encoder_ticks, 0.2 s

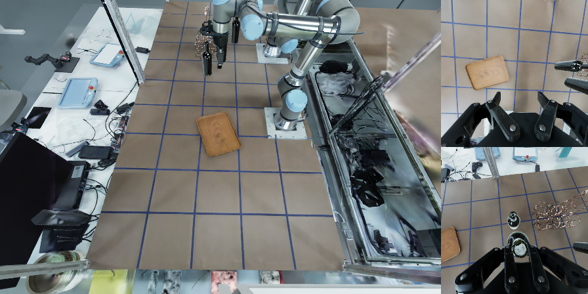R joints 113 -100 107 -118 -102 28, 429 -103 329, 37 -4 -93, -12 -99 0, 31. L joints -86 -82 -93 -93 88 1, 446 258 369, 2 -4 -100, 6 -100 4, 87. Camera 449 1135 1019, -2 -49 -87, -100 -1 3
3337,912,3271,706,892,2368,31,1065,1116,992,986,3050,2056,87

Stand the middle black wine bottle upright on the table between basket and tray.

3433,1028,3264,614,859,2461,0,1065,1116,992,986,3050,2056,88
